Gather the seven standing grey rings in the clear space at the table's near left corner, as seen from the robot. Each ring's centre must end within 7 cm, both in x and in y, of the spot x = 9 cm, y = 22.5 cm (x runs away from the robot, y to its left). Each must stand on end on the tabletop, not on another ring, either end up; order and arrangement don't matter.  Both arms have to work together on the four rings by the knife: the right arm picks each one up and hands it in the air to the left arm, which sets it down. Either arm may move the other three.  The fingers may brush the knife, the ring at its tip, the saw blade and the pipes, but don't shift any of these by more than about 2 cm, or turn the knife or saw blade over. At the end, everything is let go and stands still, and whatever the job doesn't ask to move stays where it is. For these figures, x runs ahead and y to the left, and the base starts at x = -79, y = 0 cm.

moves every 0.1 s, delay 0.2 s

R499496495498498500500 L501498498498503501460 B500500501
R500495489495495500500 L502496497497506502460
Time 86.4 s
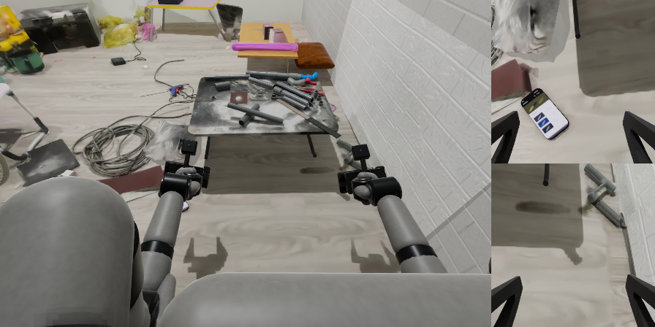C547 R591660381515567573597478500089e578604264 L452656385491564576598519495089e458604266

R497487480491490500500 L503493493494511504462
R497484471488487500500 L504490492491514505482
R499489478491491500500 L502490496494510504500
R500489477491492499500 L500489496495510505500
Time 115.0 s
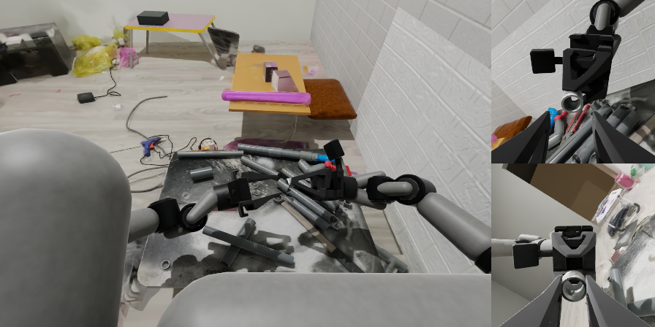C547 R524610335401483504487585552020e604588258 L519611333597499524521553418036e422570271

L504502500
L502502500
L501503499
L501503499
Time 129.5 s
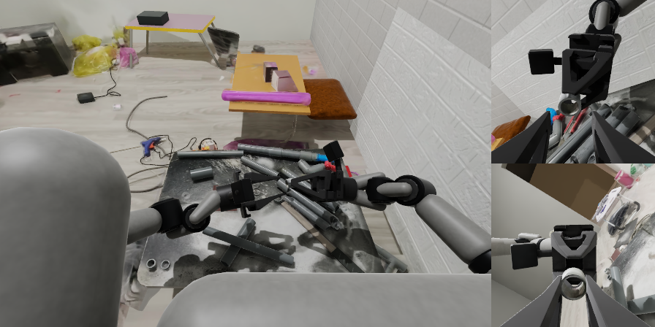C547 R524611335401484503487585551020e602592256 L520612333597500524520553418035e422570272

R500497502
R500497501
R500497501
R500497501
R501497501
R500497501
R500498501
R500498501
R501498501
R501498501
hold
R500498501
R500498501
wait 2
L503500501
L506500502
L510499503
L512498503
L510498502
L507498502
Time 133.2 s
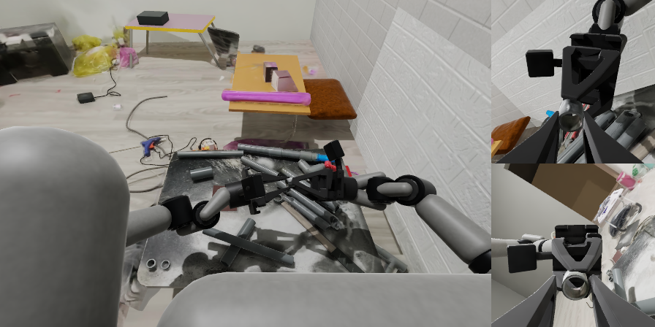C547 R524610335402482503486585552030e602591256 L524611335597500524521553418019e424572273

R519508507505498487500 L476504493498502513500
R521510509507498482500 L471505495498501518500
R521511509507497481500 L469507494498501520500
R520512508507497480500 L468508493497501520500
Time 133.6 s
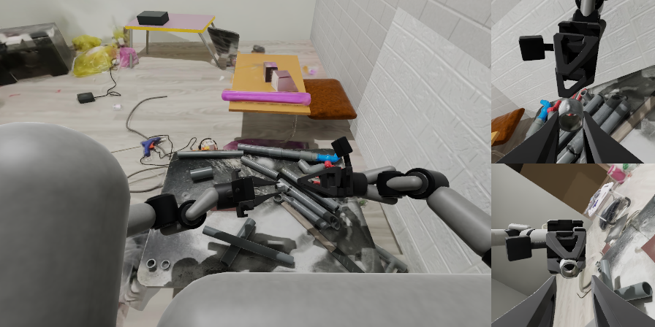C547 R531612337400493501495583555030e605587258 L517613332597513522512554416019e419564271

R520512509508497480500 L468507494497501520500
R520514507507497479500 L469506493497502520500
R518512507507497480500 L469506494497502520500
R519511508508497480500 L468506494498501520500
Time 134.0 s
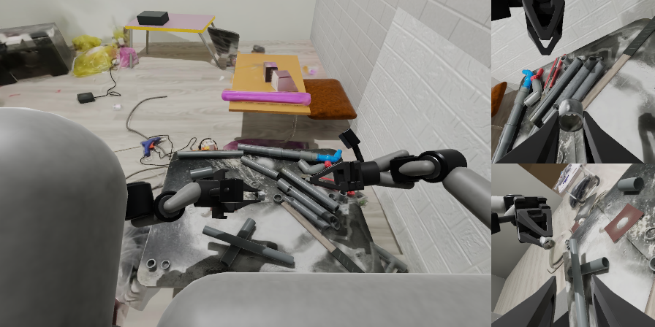C547 R538616340401517499512577563030e609581261 L507616329591537519497552414019e414551269

R520512508507497480500 L469507493498501520500
R520512508507498480500 L469507492498502521500
R520512508507498479500 L469506493497502521500
R520512508507497479500 L469505493498502520500
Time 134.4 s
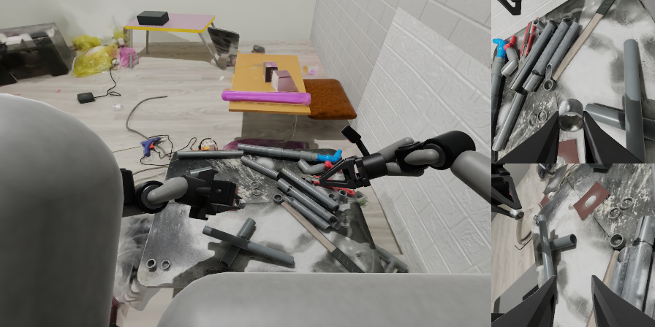C547 R546622344411545499531563572030e612574264 L494620326575564514479543412019e412538265

R521511508507497480500 L469506493498502520500
R522510509508498480500 L469507492497502520500
R521510509508498480500 L470506493498502520500
R521511508507498480500 L470506493498502520500
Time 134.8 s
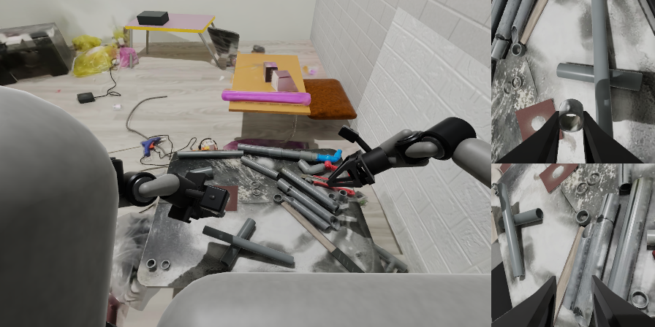C547 R553627347426568501542545579030e613569266 L482624323554584509466532412019e412530261

R522511509507498480500 L470506493497502520500
R522509510507498480500 L471513493498502520500
R521508509507498480500 L472520493498502519500
R513504507505499488500 L484515494498501511500
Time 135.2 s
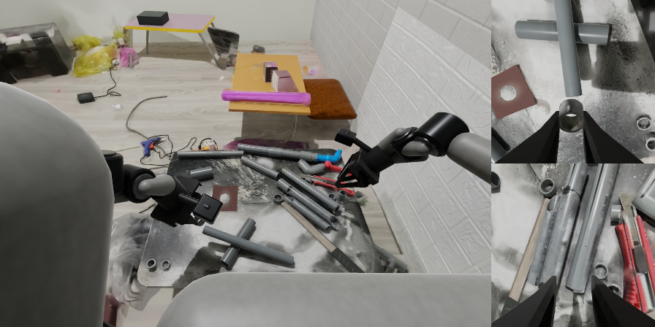C547 R561632350447585507549524584030e614566268 L469628320528596504456517412019e412527260

R510505506505499491500 L490517497499502508500
R513509506505499488500 L484527496498502511500
R511509504504499489500 L485528493497501510500
R507508504503500493500 L494526493498501505500
